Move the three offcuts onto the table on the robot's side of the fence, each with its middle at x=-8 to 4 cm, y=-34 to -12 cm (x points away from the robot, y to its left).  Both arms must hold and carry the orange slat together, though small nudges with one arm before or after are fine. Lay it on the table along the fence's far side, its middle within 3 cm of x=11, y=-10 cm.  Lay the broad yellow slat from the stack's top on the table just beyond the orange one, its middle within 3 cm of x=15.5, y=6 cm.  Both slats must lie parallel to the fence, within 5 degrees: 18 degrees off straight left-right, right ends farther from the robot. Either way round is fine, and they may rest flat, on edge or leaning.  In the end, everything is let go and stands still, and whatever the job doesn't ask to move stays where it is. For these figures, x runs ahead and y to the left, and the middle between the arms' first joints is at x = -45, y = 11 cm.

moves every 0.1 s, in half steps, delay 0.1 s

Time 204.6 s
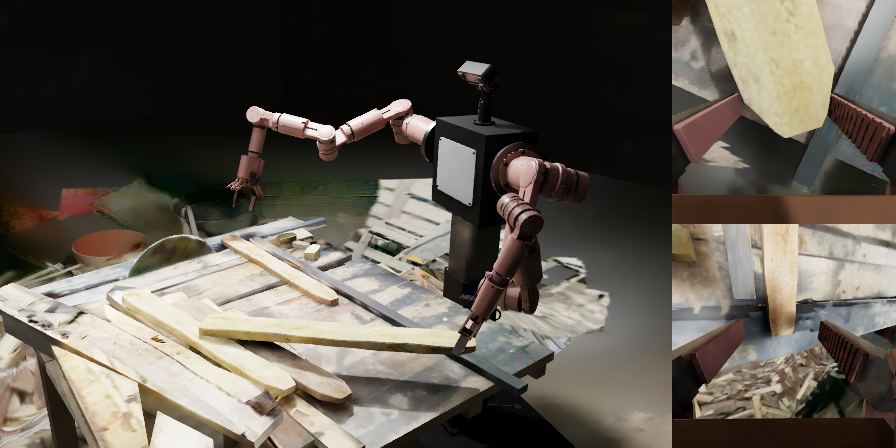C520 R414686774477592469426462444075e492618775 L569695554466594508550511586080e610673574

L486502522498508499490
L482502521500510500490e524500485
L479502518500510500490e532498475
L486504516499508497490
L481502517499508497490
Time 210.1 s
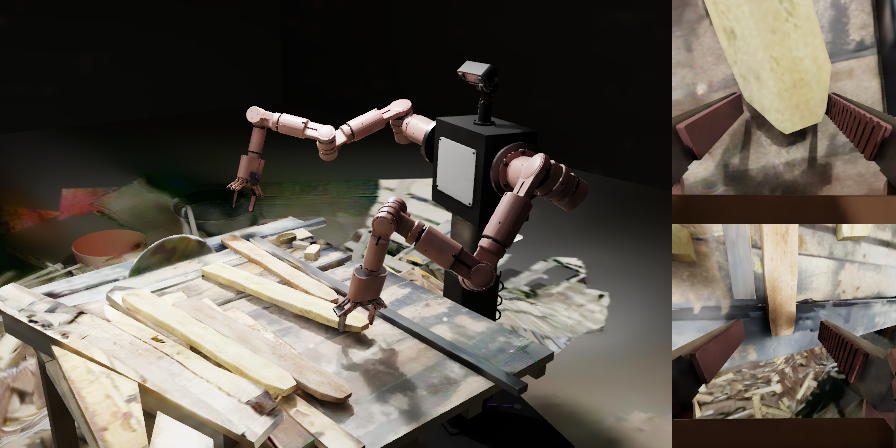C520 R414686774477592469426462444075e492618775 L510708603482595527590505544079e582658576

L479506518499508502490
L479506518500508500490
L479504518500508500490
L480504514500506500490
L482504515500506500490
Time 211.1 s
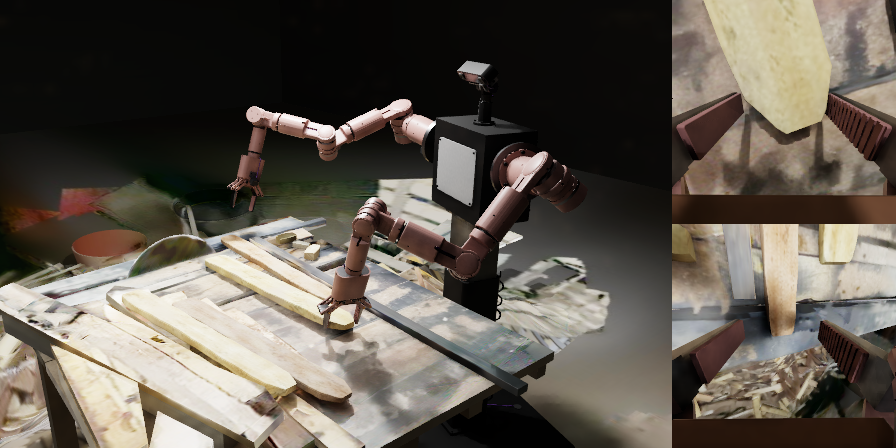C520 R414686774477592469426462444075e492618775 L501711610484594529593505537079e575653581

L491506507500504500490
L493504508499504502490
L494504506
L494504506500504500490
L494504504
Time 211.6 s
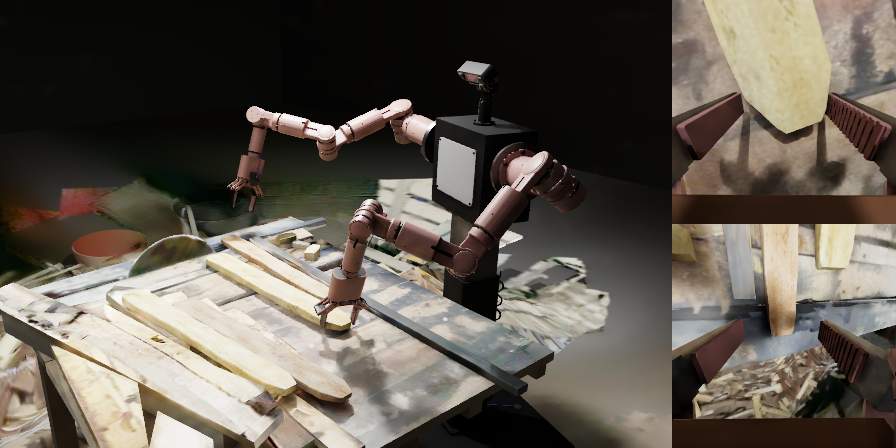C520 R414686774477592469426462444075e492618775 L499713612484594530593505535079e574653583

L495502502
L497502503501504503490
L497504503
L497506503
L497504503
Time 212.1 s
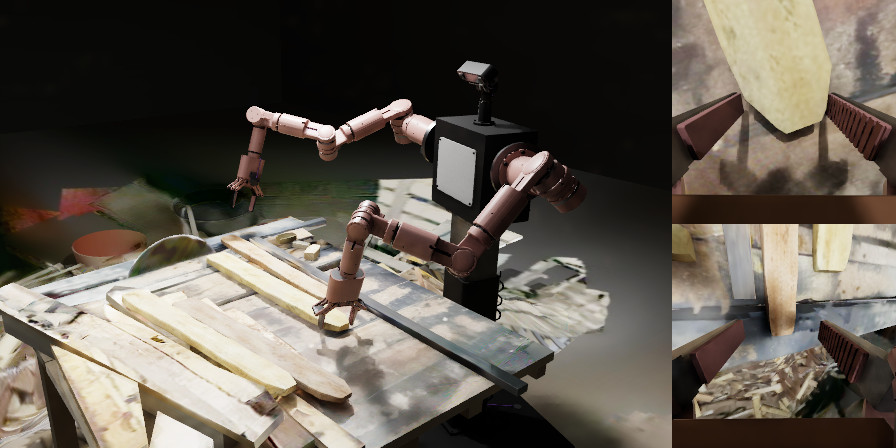C520 R414686774477592469426462444075e492618775 L498714613484594530594505534079e573652583

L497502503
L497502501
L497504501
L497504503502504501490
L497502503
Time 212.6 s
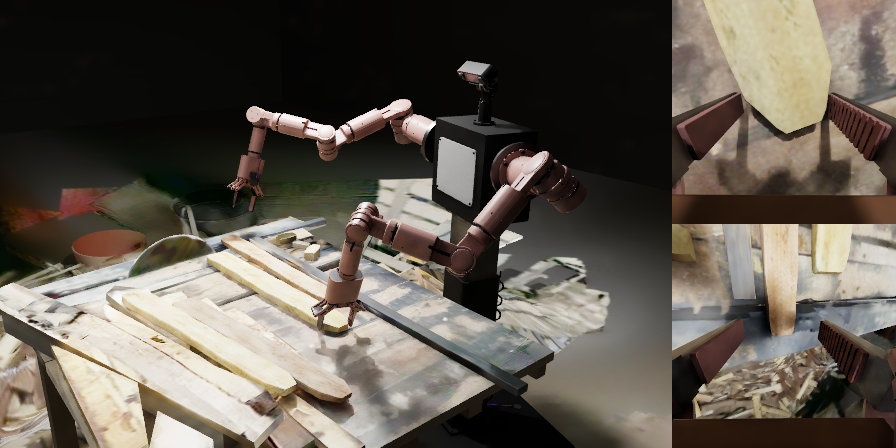C520 R414686774477592469426462444075e492618775 L497714613484594531594505533079e573652584

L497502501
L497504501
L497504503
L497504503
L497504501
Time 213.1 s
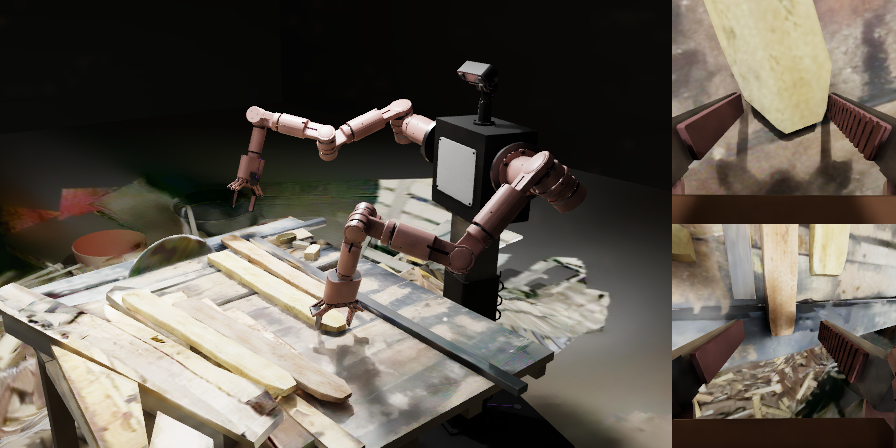C520 R414686774477592469426462444075e492618775 L496715614483593532595506532079e572651584

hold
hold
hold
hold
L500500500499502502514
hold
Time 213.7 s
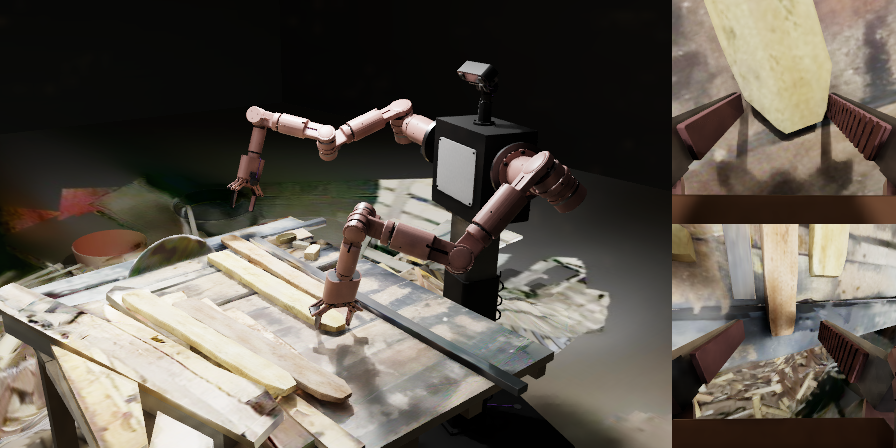C520 R414686774477592469426462444075e492618775 L495715614483593532595506532079e572651584

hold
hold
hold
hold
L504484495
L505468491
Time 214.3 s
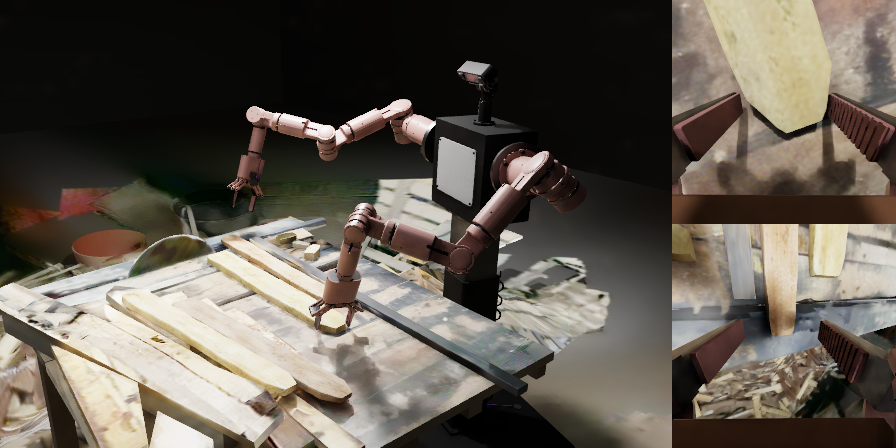C520 R414686774477592469426462444075e492618775 L496714615483593532595507531080e572651584

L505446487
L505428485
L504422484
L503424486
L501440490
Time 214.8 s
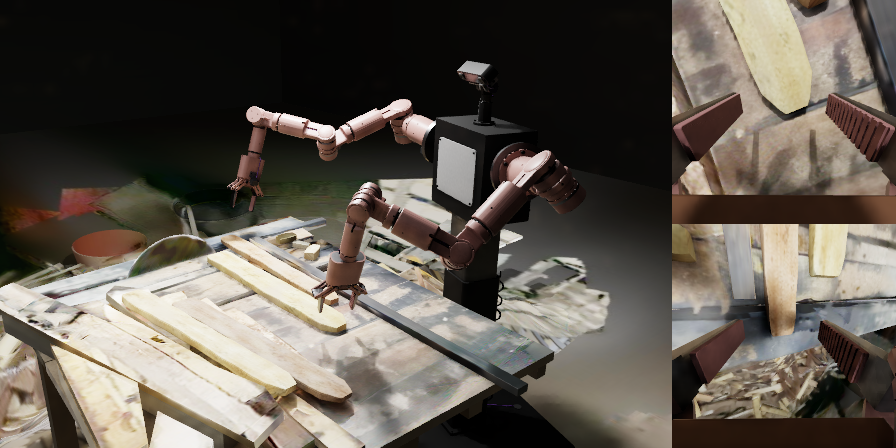C520 R414686774477592469426462444075e492618775 L498699612484593532595506530080e571646581

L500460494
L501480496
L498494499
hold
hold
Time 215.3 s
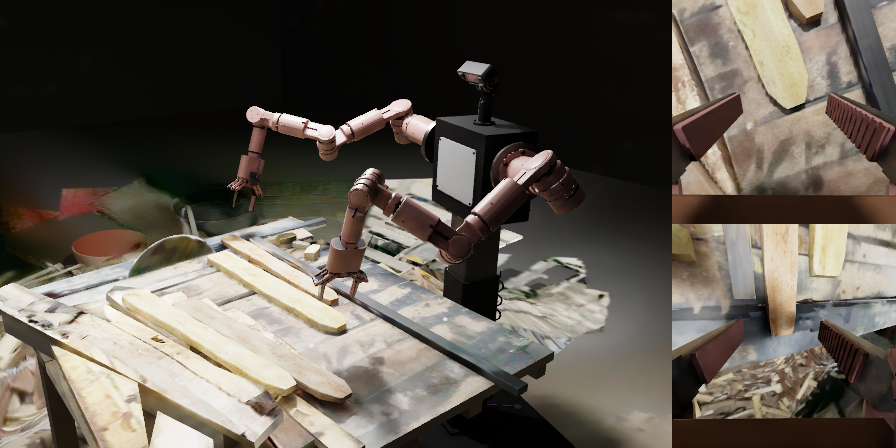C520 R414686774477592469426462444075e492618775 L498691610483593532595507530080e569642580

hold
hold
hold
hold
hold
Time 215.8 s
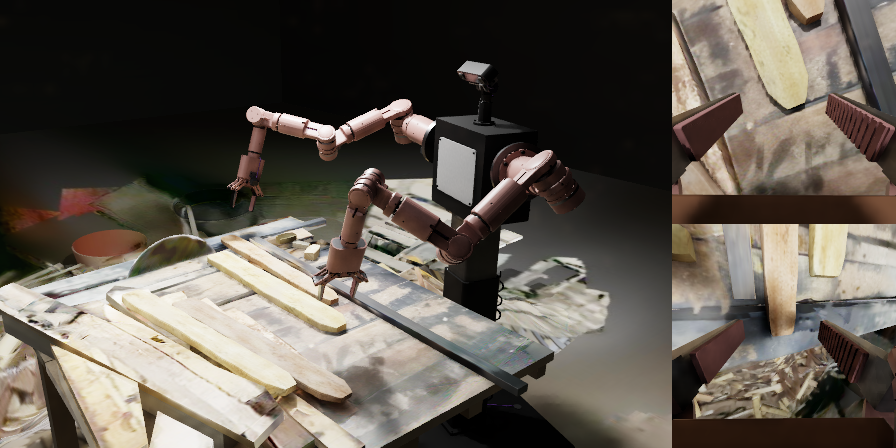C520 R414686774477592469426462444075e492618775 L498691610483593532595507530080e569642580

hold
hold
hold
hold
hold
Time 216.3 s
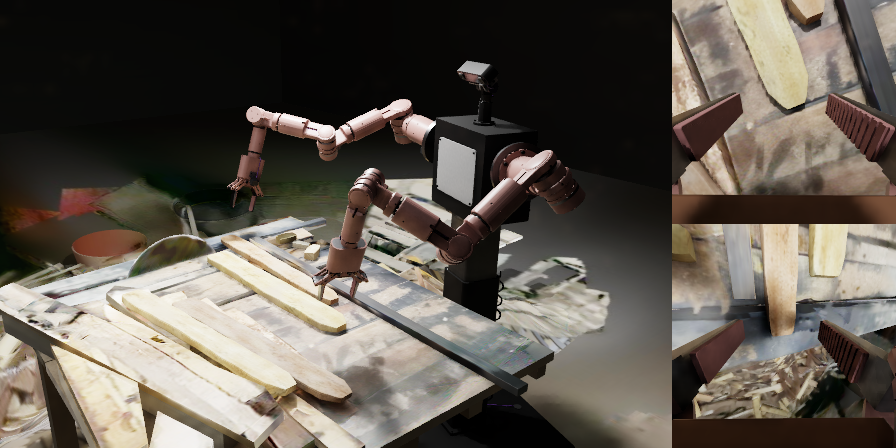C520 R414686774477592469426462444075e492618775 L498691610483593532595507530080e569642580

done
